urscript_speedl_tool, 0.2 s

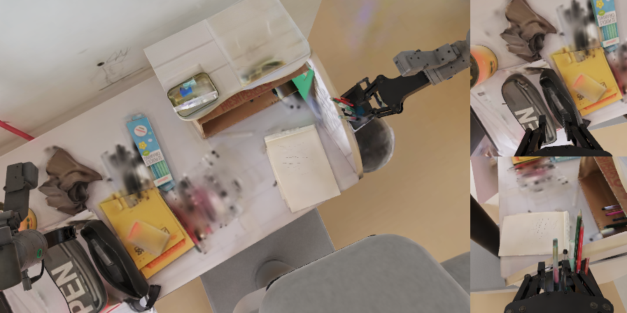R 285 898 283, -75 57 -34, -37 7 93, 23. L -330 826 12, -3 99 17, 98 0 21, 23. Camera 1058, 0 98 19, 100 0 0

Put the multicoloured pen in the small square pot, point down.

speedl(in_tool([0.060, -0.008, -0.187, 0.00, 0.00, 0.00]), a=5) # right
rq_move(171) # right
speedl(in_tool([0.000, 0.000, 0.000, 0.00, 0.00, 0.00]), a=5) # left
rq_move(170) # left
